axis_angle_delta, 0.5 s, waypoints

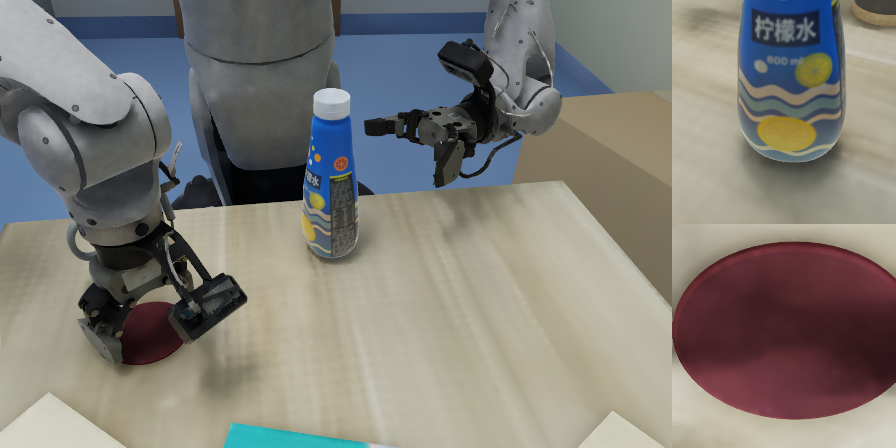R 365 -115 7, -1 0 -100, 71 -71 0, 102. L 183 186 119, 50 -86 0, -86 -50 0, 120. Camera 797 45 478, -79 8 -61, 9 100 2

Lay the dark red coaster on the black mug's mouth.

right position: 0.0 0.0 0.0; rotation: 0.93 0.16 0.34 0.1; gripper: 7.5
left position: 0.0 0.0 0.0; rotation: 0.80 0.54 -0.28 0.1; gripper: 12.0
